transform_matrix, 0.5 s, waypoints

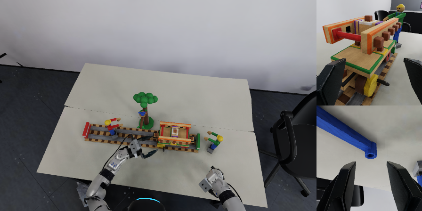R 266 -319 45, 33 -37 -87, 73 69 -2, 36. L 364 20 121, 48 -88 -1, -88 -48 1, 70. Camera 49 -21 1073, 49 3 -87, 9 -100 1
right matrix: -0.605 0.726 0.328 0.266 0.622 0.688 -0.374 -0.319 -0.497 -0.022 -0.867 0.045; gripper: 0.036
left matrix: 0.016 -0.880 0.476 0.364 -0.005 -0.476 -0.880 0.020 1.000 0.012 -0.012 0.121; gripper: 0.070

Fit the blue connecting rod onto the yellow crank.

right matrix: -0.612 0.713 0.343 0.279 0.619 0.702 -0.352 -0.333 -0.492 -0.003 -0.871 0.019; gripper: 0.035
left matrix: 0.016 -0.879 0.476 0.364 -0.005 -0.476 -0.879 0.020 1.000 0.012 -0.012 0.121
